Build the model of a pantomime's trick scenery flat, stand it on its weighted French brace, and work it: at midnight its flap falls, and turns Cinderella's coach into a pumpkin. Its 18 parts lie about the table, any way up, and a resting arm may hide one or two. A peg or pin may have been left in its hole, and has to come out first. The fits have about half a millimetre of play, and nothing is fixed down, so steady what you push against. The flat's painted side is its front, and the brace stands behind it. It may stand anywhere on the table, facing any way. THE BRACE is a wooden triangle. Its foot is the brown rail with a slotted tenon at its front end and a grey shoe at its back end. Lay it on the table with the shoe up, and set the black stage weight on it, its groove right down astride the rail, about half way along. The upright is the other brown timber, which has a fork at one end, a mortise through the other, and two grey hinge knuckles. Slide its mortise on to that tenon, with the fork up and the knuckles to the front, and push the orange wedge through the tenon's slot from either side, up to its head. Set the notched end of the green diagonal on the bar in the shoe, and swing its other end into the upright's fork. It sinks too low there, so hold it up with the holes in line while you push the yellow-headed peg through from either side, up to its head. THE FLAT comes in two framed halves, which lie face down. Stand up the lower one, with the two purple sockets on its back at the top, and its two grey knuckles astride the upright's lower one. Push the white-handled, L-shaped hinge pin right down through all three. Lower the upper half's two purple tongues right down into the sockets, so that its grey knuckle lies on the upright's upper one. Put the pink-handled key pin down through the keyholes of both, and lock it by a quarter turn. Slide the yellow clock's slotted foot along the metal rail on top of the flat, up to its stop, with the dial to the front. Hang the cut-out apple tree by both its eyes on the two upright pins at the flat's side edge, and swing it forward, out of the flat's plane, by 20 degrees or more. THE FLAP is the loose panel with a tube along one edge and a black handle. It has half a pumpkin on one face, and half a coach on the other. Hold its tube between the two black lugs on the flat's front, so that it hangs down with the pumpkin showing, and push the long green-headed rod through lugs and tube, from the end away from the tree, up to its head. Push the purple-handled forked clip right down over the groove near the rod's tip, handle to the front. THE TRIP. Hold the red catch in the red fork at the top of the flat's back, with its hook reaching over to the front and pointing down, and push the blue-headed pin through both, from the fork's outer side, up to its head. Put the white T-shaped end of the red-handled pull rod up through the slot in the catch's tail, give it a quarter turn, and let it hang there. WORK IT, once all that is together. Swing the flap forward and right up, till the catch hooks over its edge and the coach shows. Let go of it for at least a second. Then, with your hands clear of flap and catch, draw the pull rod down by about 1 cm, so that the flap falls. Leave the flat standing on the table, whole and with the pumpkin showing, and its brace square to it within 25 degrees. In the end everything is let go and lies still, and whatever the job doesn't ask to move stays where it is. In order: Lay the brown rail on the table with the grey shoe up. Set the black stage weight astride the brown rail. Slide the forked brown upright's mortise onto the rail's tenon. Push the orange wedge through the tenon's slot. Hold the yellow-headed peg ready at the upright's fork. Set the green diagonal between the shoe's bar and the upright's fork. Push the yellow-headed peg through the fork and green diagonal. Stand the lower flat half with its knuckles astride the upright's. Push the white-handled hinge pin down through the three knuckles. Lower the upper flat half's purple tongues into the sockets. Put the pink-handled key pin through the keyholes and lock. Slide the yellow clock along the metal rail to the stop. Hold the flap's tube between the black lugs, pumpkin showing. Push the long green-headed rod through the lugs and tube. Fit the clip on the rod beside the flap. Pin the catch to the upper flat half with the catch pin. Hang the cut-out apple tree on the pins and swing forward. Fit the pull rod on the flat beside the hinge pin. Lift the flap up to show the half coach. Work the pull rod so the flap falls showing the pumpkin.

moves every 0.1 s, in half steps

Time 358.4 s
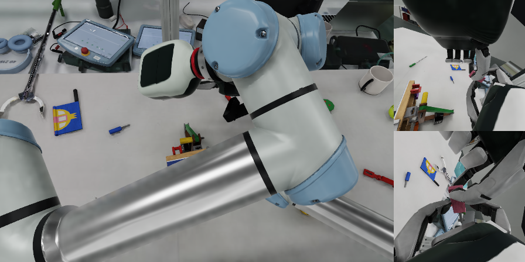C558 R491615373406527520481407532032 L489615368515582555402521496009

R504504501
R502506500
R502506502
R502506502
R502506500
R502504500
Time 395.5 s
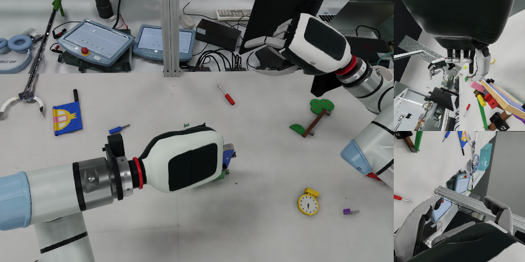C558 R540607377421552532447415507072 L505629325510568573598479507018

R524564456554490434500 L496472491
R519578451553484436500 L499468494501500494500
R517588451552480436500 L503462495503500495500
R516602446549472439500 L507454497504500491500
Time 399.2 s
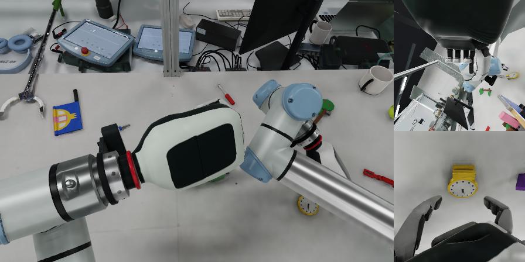C558 R595683311484592464591499458072 L513602320523559577591459504019

R495536485
R495538485
R495538487498502502500
R496532489
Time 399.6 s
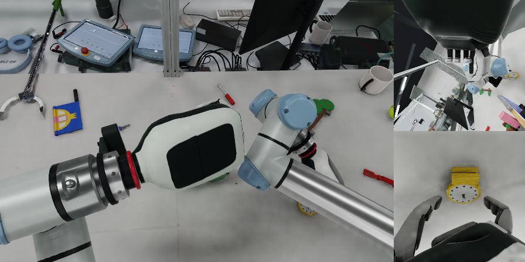C558 R593689309483592464590500457072 L513602320523559577591459504019

R498526491
R499518494
R501516494
R501508496
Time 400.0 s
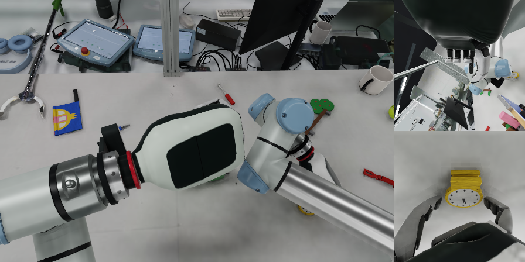C558 R593692308483591463590500457072 L513602320523559577591459504019

R501504496
hold
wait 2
R502502498500500500495
R503504497500500500495
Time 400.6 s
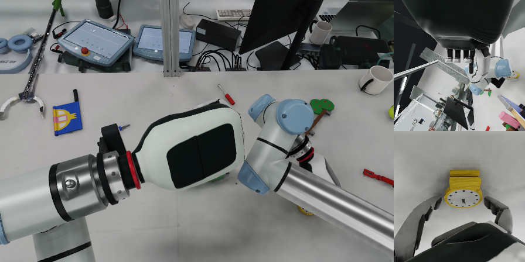C558 R593692308483591463590499457073 L513602320523559577591459504019

R503504497500500500487
R502504498500500500489
R500502498500500500460
R500502500500500500460
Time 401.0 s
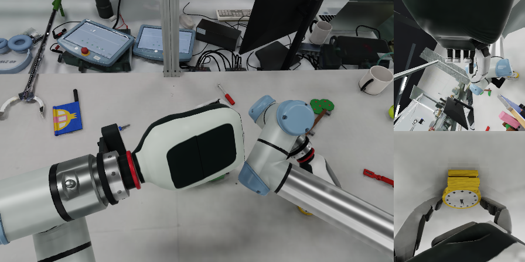C558 R593693308483591463590500457062 L513602320523559577591459504019

R500502500500500500460
R500502500500500500460
R500500500500500500460
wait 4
R500484500
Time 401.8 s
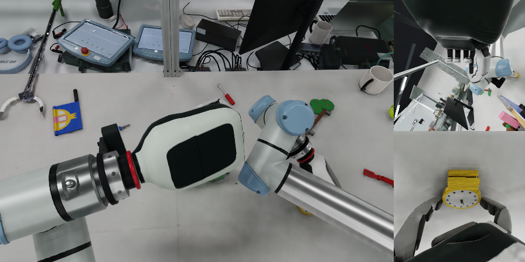C558 R593693307483591463590499457062 L513602320523559577591459504019

R500466500
R500440500502502500490
R498426502502504502490
R486424497504522511490 L505508503492498498500
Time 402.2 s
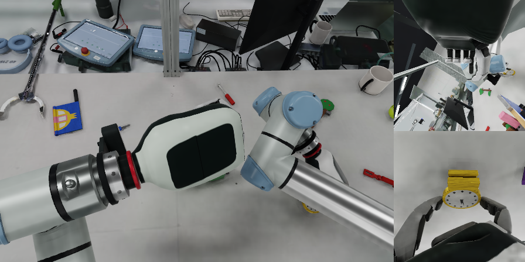C558 R594684307483592464590500456062 L513602320523559577591459504019

R474430490504538517490 L510514509484496498500
R448440486507556530490 L520526519466490498500
R427444486508564539490 L529534525451486499500
R409442504510568545490 L537536527435478496500
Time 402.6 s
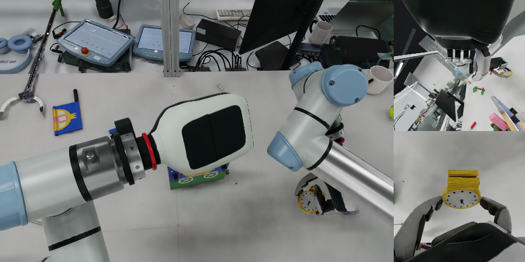C558 R583672304454586479566518428062 L517607323519576562590461520019

R405436519512566546490 L539534525428474494500
R407442532513556544490 L541526520425468489500
R411452531511548541490 L542522516425466487500
R398478518506534545490 L543516508427460486500
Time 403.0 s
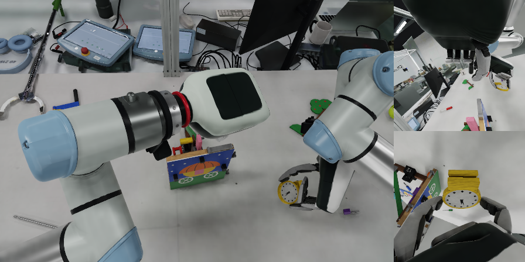C558 R565662309429570505530537412062 L525612327516596524580473554019

R385498500506526546490 L543514508430458484500
R370512487505520552490 L548508507435454481500
R365510482504520554490 L549506511437452480500
R364496483503522560490 L554498516439448478500
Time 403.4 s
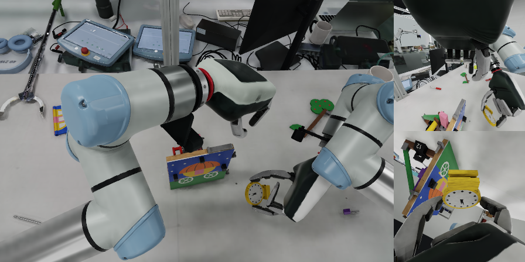C558 R542663307411542519503545411062 L533614328526596488558494581019

R366484484504526562490 L554494523440444476500
R379462493505532567490 L554490535444442475500
R389448499507536569490 L552490543447440473500
R421428513509542570490 L551496555453438473500
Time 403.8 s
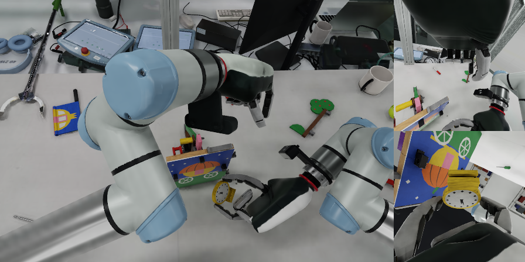C558 R520656306408502539466542416062 L543613335549582470525520595019

R446420522509546568490 L550502561455436471500
R490412537508550563490 L543528563463440475500
R516410545509554561490 L539550556466444476500
R556420552506556553490 L527566543477456483500
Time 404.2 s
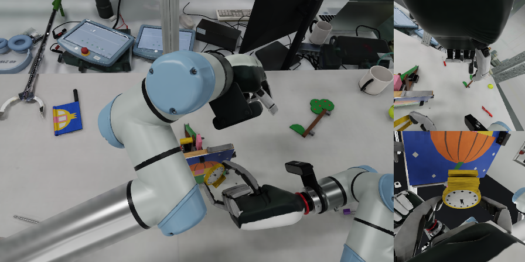C558 R518641313432466565427524436062 L550618346571566475495541591019

R576428552506558546490 L522566532485466486500
R589446549505552534490 L513554515492482492500
R586456544504546528490 L508544510495488495500
R571472539502534519490 L502524502498494498500
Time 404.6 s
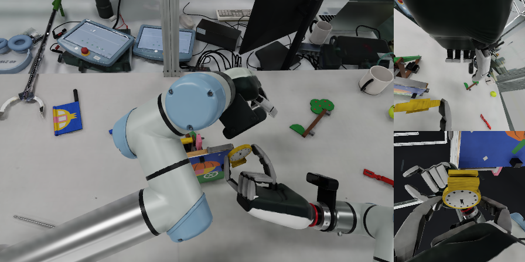C558 R533632322465452580407507463062 L553627349578560481486546588019

R557480538501528515490 L500516500
R528488541500520510490 L498508498
R506492546499514506490 L500506498
R489496541499506504490 L500504498
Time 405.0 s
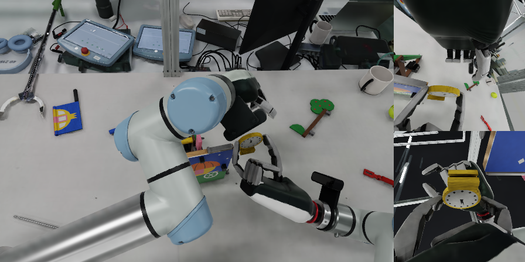C558 R538630329478451584403501475062 L553628350578560482485546587019

R488496534 L500504498
R492498519
R494496507
hold
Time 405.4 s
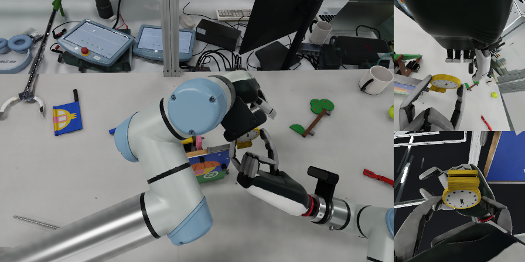C558 R537630332478451584403501475062 L553628349578560482485546587019

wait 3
R494498499502500498490
R488496497503498497490
R486496497
R488496497
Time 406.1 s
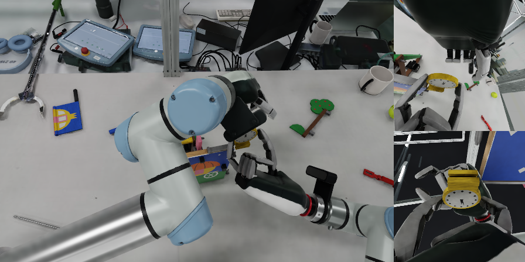C558 R535629332477450583403503475062 L553628349578560482485546587019

R494498499
R496498499
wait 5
R500502500
R498502500
R496502501
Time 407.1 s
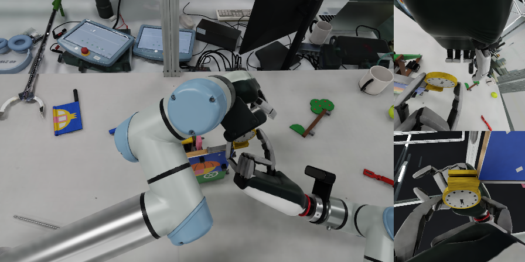C558 R534629332477450583403502475062 L553628349578560482485546587019

R496500499
hold
R498502498
R498502498
R497502497
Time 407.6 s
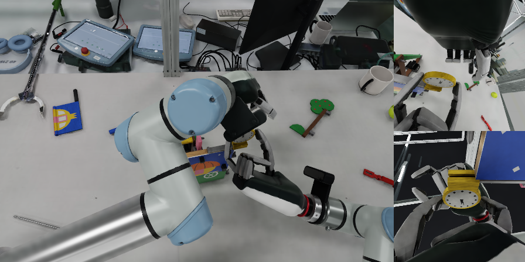C558 R534629331477450583403502475062 L553628349578560482485546587019

R496502499
R496500501
R496500501
R494502499
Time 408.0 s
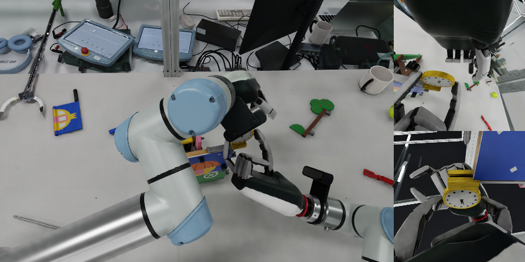C558 R533629331477450583403502475062 L553628349578560482485546587019

R492502498
R494502499
hold
hold
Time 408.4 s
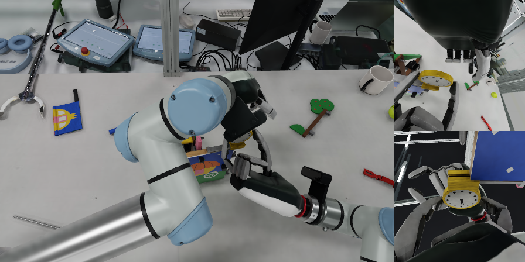C558 R532629331477450583403503475062 L553628349578560482485546587019

hold
R492500498
R482500496
R475500492
R473498492
R473498492
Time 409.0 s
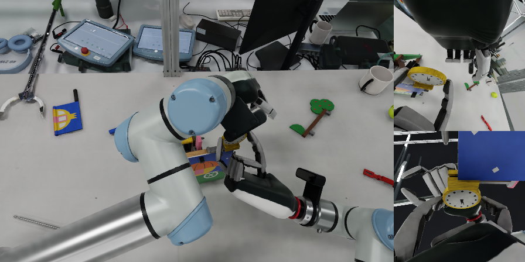C558 R528629330477450583403503475062 L553628349578560482485546587019

R473498494
R473498494
R473498492
R473498492
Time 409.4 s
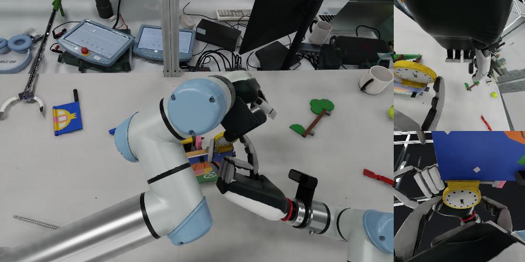C558 R523629329477450583403503475062 L553628349578560482485546587019

R473498492500498500490
R475498494
R479500493
R488502497
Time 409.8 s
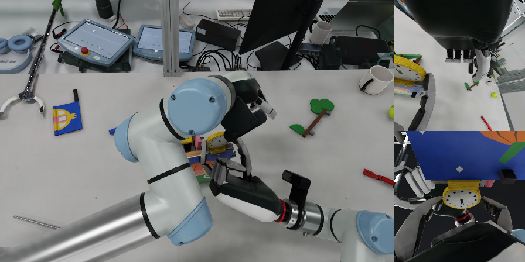C558 R519629328476450583404503474062 L553628349578560482485546587020

R496502499
hold
hold
hold
R500500500500500500514
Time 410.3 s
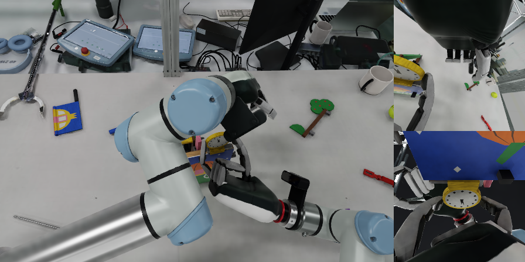C558 R518629327476450583404503474062 L553628349578560482485546587020

R500500500500500500508
hold
hold
hold
hold
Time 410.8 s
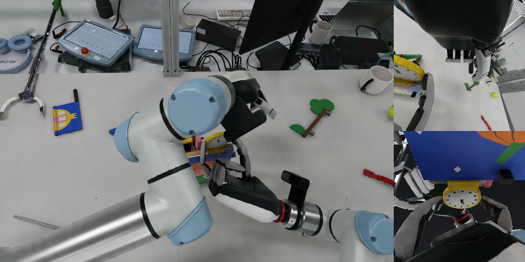C558 R518629327476450583404503474063 L553628349578560482485546587020

R502500498500500500515
R505502497500500500515
R505502497500500500509
R502500498500500500505
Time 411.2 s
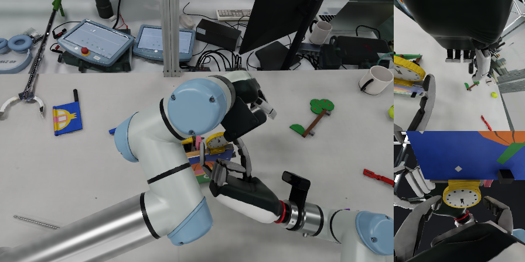C558 R519630327476450583404503474072 L553628349578560482485546587020

hold
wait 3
R505506489 L490502516502496502507
R507514477 L480502532503492505507
R511522461 L456504566508482508506
